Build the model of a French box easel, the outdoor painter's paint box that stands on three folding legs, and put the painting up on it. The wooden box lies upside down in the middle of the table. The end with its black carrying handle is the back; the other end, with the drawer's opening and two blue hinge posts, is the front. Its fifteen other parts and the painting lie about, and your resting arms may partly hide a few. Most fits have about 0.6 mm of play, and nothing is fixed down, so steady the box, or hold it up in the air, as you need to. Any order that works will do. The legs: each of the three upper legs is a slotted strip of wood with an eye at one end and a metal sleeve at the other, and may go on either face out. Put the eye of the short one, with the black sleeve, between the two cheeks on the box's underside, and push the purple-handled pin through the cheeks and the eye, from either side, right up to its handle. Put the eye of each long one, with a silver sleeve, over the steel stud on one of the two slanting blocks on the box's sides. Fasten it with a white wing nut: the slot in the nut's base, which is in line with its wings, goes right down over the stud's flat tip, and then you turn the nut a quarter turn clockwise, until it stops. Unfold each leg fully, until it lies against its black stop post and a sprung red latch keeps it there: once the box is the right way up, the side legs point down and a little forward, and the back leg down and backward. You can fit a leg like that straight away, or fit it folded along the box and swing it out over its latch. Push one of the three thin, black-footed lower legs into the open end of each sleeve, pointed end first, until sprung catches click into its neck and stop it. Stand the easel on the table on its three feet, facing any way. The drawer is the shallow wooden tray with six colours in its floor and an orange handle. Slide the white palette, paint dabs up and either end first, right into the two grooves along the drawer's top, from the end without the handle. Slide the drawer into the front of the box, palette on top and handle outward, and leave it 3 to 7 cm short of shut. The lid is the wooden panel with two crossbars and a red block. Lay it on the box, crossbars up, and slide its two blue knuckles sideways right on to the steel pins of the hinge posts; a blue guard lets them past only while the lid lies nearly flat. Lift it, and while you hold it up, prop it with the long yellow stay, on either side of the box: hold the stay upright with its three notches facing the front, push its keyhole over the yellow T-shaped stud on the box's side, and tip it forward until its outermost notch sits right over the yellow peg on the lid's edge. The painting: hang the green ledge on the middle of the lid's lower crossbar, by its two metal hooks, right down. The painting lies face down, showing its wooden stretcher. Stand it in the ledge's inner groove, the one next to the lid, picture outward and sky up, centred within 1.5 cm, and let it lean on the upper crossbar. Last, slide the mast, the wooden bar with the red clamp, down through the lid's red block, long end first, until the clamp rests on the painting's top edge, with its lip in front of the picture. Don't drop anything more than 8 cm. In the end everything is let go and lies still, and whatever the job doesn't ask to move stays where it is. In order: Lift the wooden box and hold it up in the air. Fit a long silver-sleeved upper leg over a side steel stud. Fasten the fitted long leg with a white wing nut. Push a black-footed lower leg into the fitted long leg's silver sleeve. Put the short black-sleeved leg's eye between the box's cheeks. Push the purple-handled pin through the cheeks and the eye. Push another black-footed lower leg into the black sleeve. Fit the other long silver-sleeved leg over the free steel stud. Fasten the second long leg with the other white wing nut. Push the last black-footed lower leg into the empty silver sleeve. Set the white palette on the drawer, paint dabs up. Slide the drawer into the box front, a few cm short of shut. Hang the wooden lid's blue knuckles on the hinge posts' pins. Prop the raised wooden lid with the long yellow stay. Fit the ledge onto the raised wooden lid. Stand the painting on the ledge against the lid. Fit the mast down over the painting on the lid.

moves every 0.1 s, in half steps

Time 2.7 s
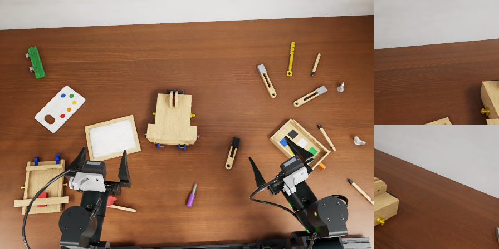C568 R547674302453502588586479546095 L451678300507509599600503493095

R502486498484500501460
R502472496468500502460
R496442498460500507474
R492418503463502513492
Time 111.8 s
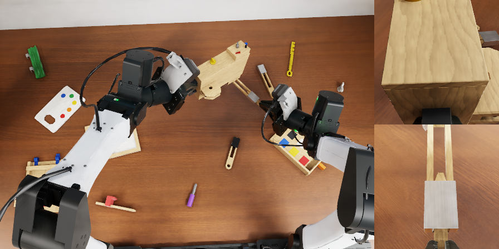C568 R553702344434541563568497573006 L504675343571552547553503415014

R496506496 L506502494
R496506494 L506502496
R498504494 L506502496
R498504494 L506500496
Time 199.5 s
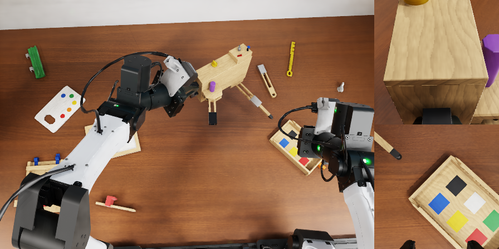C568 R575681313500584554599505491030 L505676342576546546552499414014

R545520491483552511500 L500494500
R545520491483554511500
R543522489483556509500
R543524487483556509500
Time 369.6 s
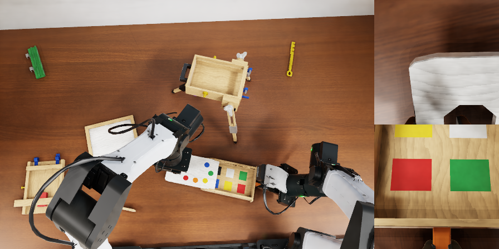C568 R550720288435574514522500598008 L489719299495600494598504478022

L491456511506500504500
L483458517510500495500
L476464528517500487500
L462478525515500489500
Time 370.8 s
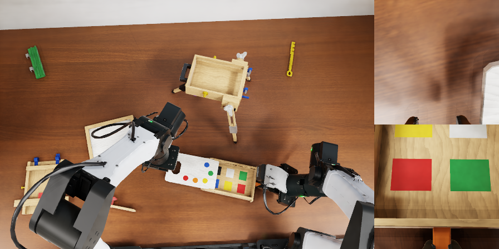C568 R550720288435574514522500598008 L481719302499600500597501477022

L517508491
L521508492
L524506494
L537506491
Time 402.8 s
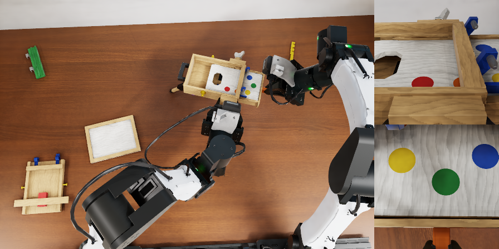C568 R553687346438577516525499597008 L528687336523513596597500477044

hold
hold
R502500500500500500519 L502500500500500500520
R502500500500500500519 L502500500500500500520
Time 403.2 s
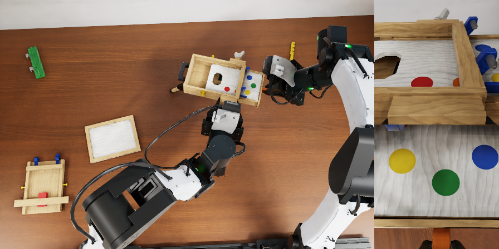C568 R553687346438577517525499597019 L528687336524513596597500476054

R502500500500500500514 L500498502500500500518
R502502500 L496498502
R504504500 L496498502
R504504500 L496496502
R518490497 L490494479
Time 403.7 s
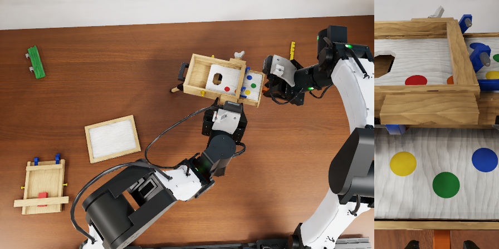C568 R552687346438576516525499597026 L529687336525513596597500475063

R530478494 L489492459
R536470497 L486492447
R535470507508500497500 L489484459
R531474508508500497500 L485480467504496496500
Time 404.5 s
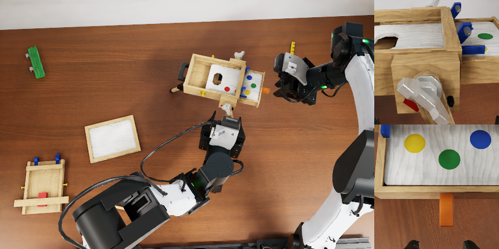C568 R558682343438577515525501597026 L527687326526514596596501474063

R522480504 L488486477502496496500
R522480504 L488490477
R522480504 L488490477
R519484507 L489490481
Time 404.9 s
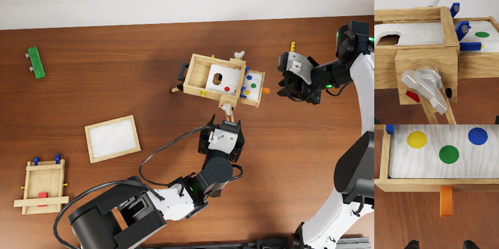C568 R560680343438577516525501597026 L526686323526514596596500474063

R515488507 L491490487
R513492507 L491492491
R512492505 L493492490
R513492507 L493492490
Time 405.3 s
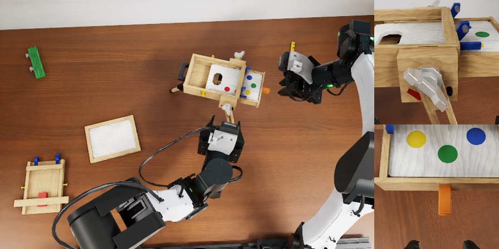C568 R560679343438577516525500597026 L526686322526514596597500474063

R511492507 L493492492
R508498505 L494492494
R504504502 L496494498
R504504502
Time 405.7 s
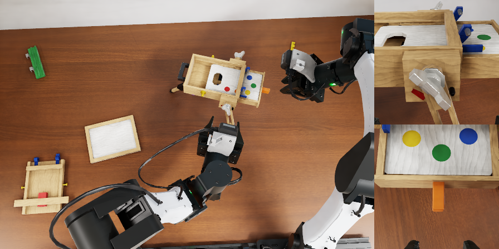C568 R561678344438577517525498597026 L525685322524513596597500475063

R502504502
R502506502
R500508500
R500508500
R500508500
R500508500
R500508500
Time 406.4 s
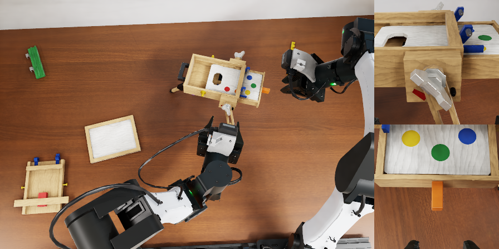C568 R561678344438577518525498597026 L525685322524513596597499476063

R500506500
R500504500
hold
hold
hold
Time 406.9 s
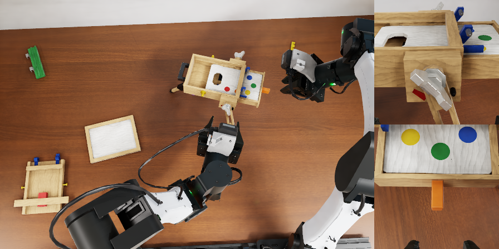C568 R561678344438577517525499597026 L525685322524513596597499476063

R509504509496508496500 L496472506498496502466
R515506519491516493500 L493442513496494504466
R522506524487524489500 L494414521496490500484
R522508528487528489500 L481404544498486494500
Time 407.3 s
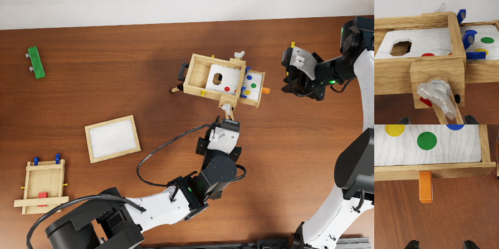C568 R563680346442579517531502595026 L524679322522519596597505476030

R520512529487530487500 L463420561496484496500
R518518531487532487500 L447440572492480499500
R514512521489524491500 L464456557494488496500
R514512523489524491500 L466460553494490494500
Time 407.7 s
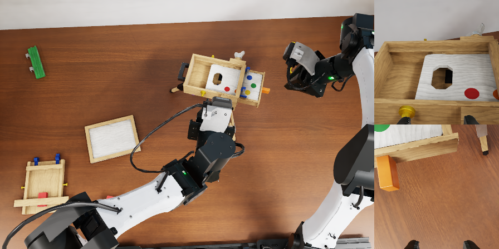C568 R567683350449583520544506589026 L516672330512524596599506486030

R512512527491526491500 L456466555492490497500
R515516533493530488500 L443466567490488499500
R508510521493524490500 L462464553494492494500
R506510522491524493500 L460466549494492494500
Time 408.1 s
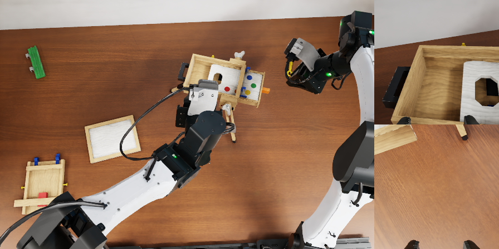C568 R570686353455586523556507583026 L508670337505531595599508492030

R506514526493526492500 L452472550490492495500
R511518533493530490500 L434474559488488495500
R506512522493524492500 L453470548493490492500
R506512522493524492500 L455472542493492492500
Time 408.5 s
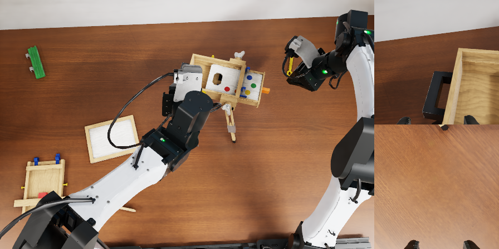C568 R572689357461589525566508575026 L498670343498539592600509498030

R508510527497528492500 L445478540491490493500
R509512533497532490500 L425480548487488493500
R506510522495524492500 L447476540493490492500
R506512522495526492500 L449476536493492490500
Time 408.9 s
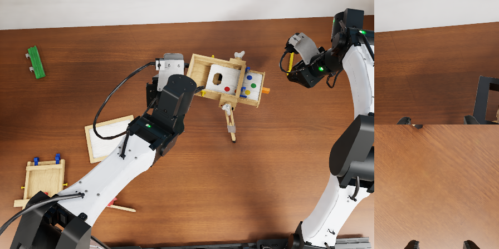C568 R574692361467590528575507566026 L488670348492546589599509505030

R508510529499528492500 L440482533489490491500
R511510533499532492500 L423486538487486491500
R506510522498524494500 L444480532493490490500
R506510524498526494500 L446486528493490490500
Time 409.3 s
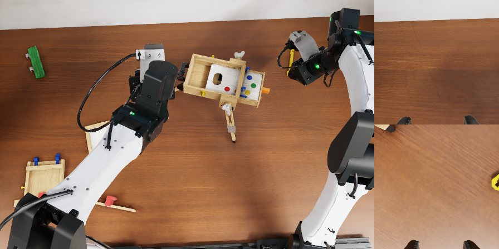C568 R576695364474592530583506555026 L477670351486552584599508511030

R506508530502528494500 L438494525487490491500
R509508533504532494500 L418496528485484489500
R504504524502526496500 L440492527491488491500
R506508520500526496500 L444498522489490489500
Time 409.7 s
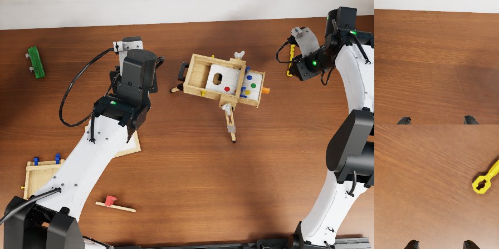C568 R578696368480592535590503544026 L466669352482558579598506518030

R506512524500528496500 L435510517485488489500
R508516529502532494500 L417512520483484487500
R504512522500526494500 L441510521487488491500
R506508522502528496500 L443514516487488489500
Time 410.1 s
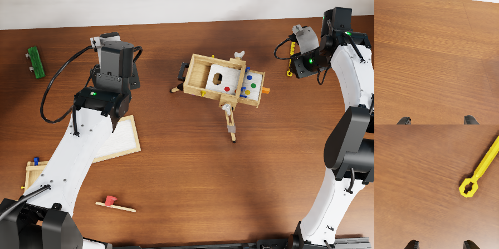C568 R580699371486592537595502532026 L454670353478565573597504526030

R508506525504530496500 L435518511483486487500
R510508531506534496500 L414518509481482485500
R506508522502526496500 L437512513489486487500
R506508522504528496500 L442514506489488485500
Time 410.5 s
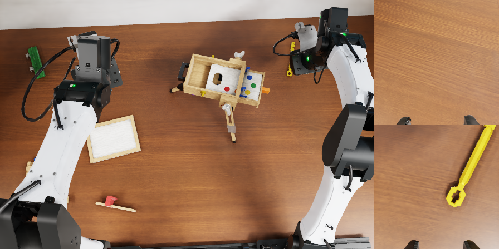C568 R582701375492591540598501519026 L443671351475572565594502534030

R506506528506530496500 L436518499485486483500
R508504531508534495500 L417520496483482481500
R506506520504526496500 L440516505489486487500
R508504523508528497500 L444516500489486485500
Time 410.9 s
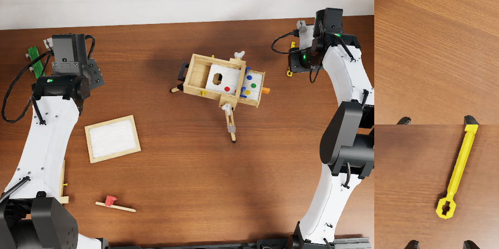C568 R583703378498591542600500505026 L432673349474578557591499542030

R508500529510530497500 L437518491485484481500
R508506527510534497500 L421520486484480479500
R506518528508536497500 L416520482486476477500
R508518531510538499500 L422520478486476475500
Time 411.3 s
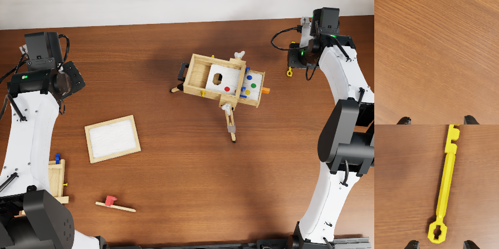C568 R585704383505588547600500490026 L420675343475585547585496553030

R508518527510536499500 L430520481486478475500
R505510518506526500500 L432520477488478473500
R503502508504516498500 L432520473488476473500
R498496506504510498500 L438518475490478475500
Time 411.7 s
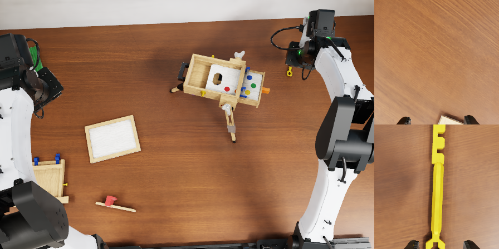C568 R587707385509587548598501479026 L409677337480591536576492564030

R496496506504506496500 L440518472490478473500
R496496504502504496500 L439520467490476471500
R494498502 L446518474492478475500
R496498502 L446520470494476472500
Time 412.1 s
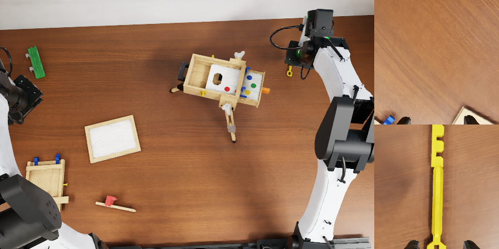C568 R586706385511587549597500477026 L400679330486595528566488574030

L447520462492474469500
L454518469494478472500
L454518469496474472500
L453520461493472466500
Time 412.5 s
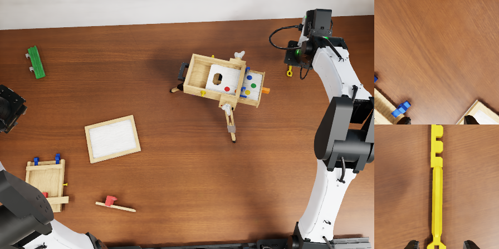C568 R587706385512586549597500477026 L393681322495597522554484583030

L462516471496478472500
L458518469498474472500
L461520461496472468500
L458522451495466462500
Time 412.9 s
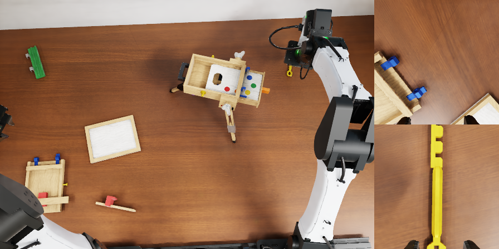C568 R587706385512586549597500477026 L387683314506598518539481590030

L454526447495464460500
L462528451495464458500
L466528454497464458500
L473532462497466460500
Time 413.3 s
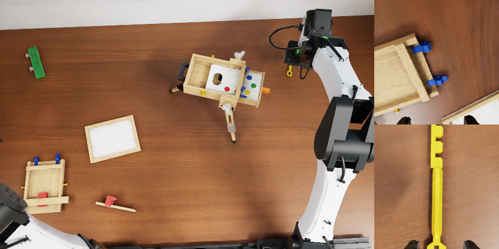C568 R587706385512586549597500477026 L381686303521597515517481597030

L477534468497470462500
L482530479500476468500
L489530489498480474500
L494528494498484478500
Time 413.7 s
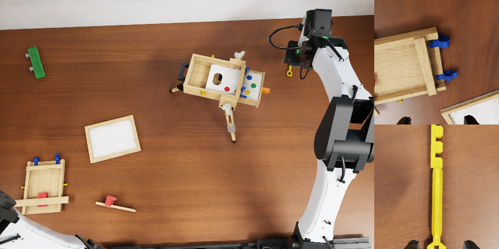C568 R587706385512586549597500477026 L380690299532593515504483598030

L496526496498488480500
L496526494496488480500
L493526492496490480500
L494526494497490482500
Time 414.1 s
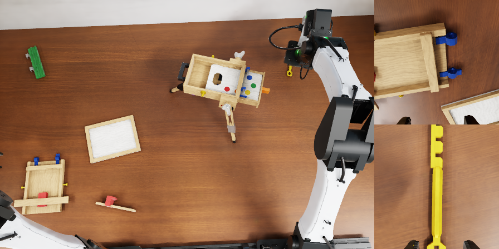C568 R587706385512586549597500477026 L380693298538591513500485599030

L492526495499490482500
L494522496499490484500
L494518498499492486500
L492512501501492490500
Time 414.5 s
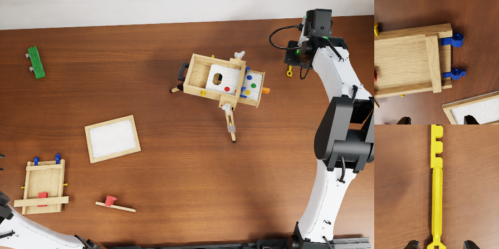C568 R587706385512586549597500477026 L381695297541590513498487599030

L492510501501492492500
L492510501501492492500
L492510501501494492500
L492510501502494494500
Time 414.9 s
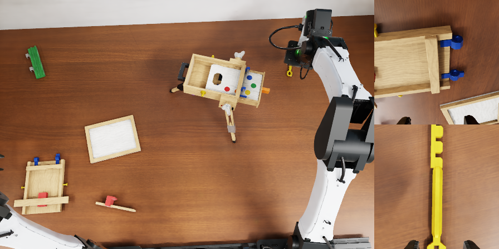C568 R587706385512586549597500477026 L380696297543589514496487599030

L496506500
hold
hold
hold
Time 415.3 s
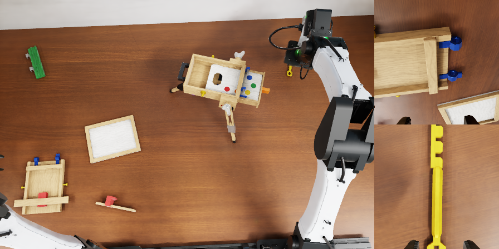C568 R587706385512586549597500477026 L380696297544589515494486599030

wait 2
R503524510 L514526505493502492500
R508548521500502500500 L527552508491502487500
R510570525 L539574511487502483500
R512574521 L547578510487504481500
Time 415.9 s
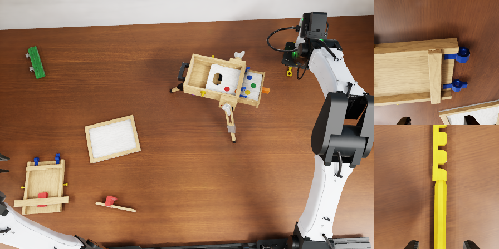C568 R587714389512586549597500477026 L381703297549587512492490599030

R511550513 L545558509489504483500
R509522509 L539548507491504487500
R507504508 L535542505491502489500
R507500508 L535542507491504489500
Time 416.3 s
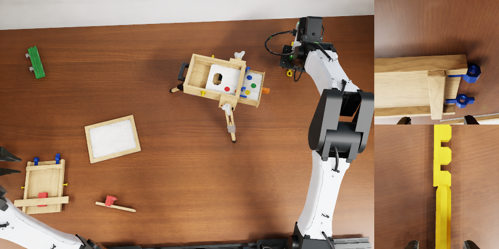C568 R587719391512586549597500477026 L384711298554584509492495600030

R506506504 L535540505491504489500
R506510500 L532534504493504490500
R506508500 L526524502495502492500
R508510499 L524522502496502494500
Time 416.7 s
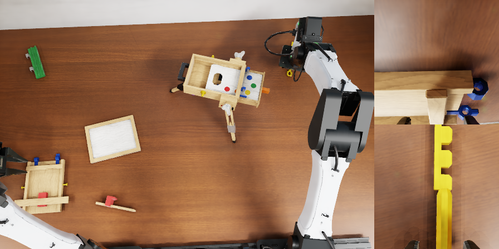C568 R587720391512586549597500477026 L386714299556582507492497600030

R508514501 L524524502498504496500
R506516502 L526522502498504496500
R506512500 L526522500496504494500
R506506500 L526524500496504494500
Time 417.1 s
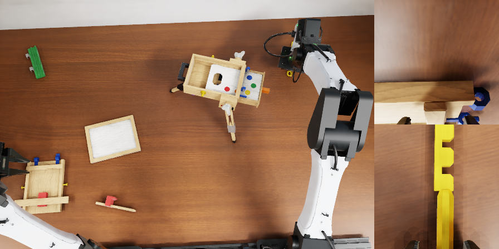C568 R587722392512586549597500477026 L387716299556582507492497600030

R506500500 L524522500498504496500
R506500500 L524518500498504496500
R506500500 L524512500498504496500
R506500500 L522510500498504496500
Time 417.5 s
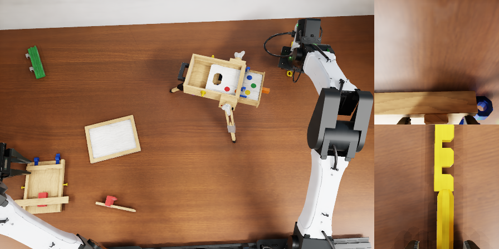C568 R587722392512586549597500477026 L387718299557582507492497600030

R504500500 L522510500498504496500
R504500500 L522510500496504496500
L522508498496506496500
L516508497496506498500
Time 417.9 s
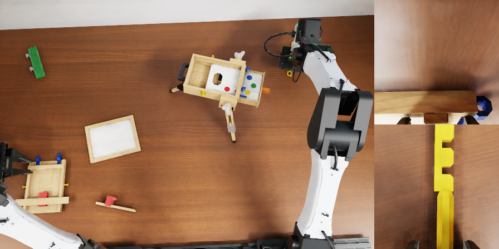C568 R587722392512586549597500477026 L388718300558581507491497600030

L512508497496504500500
L512508497496504500500
L512508495496504498500
L512508495496506500500
L512508495496506500500
L512508495496506500500
L512508495496506500500
L512508495496506500500
L512508495496506500500
L512508495496506500500
L504500496498502500495
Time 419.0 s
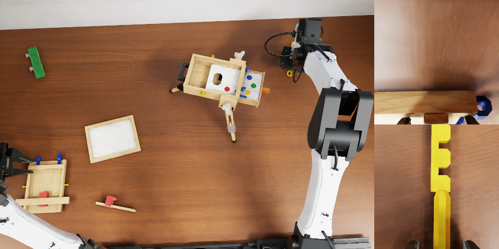C568 R588722392512586549597500476026 L389718300558581508491497600029

L498494498500498500495
L504494500498504500500
L510496499498508500500
L510496499498508500500
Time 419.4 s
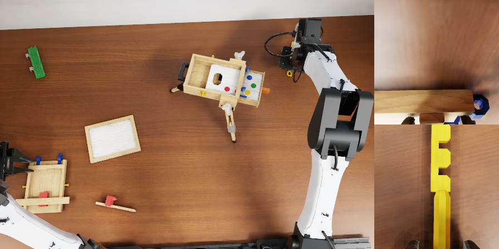C568 R588722392512586549597500476026 L389718300558581508492497600026

L514496497498508500500
L518498495496510500500
L515498493496510502500
L510498495498508502500
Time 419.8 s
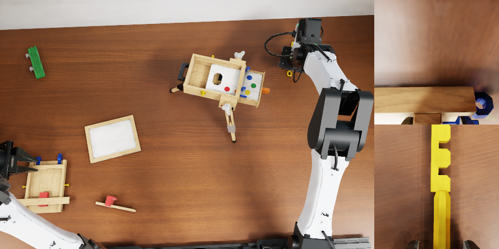C568 R588722392512586549597500476026 L392718301560580505494498600026

L502500494498506504500
L498502494498506504500
L498504494498506504500
L498504494498506504500
L498504494498506504500
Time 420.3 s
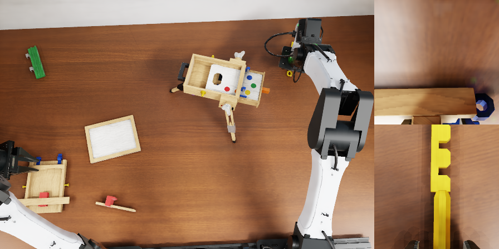C568 R588722392512586549597500476026 L392719301560580505494498600026

L497504492498506504500
L497504492498506504500
L499502492498506504500
L500500494498506504500
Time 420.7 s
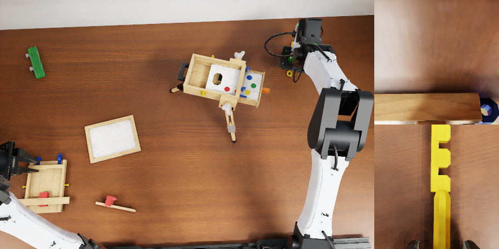C568 R588722392512586549597500476026 L392719300559581504495499600026

hold
hold
L498496500
L498496500
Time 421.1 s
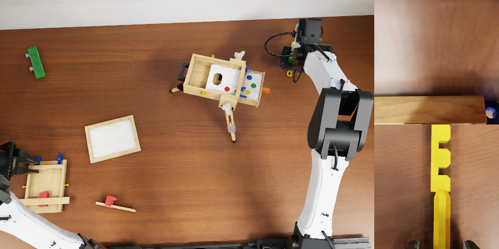C568 R588722392512586549597500476026 L392720300559581503497499600026

L498496502
L498496502
L498496502
L498496502
L498496502
R500500500502500500474 L498496500502498500474
R500500500502500500474 L498496500502498500474
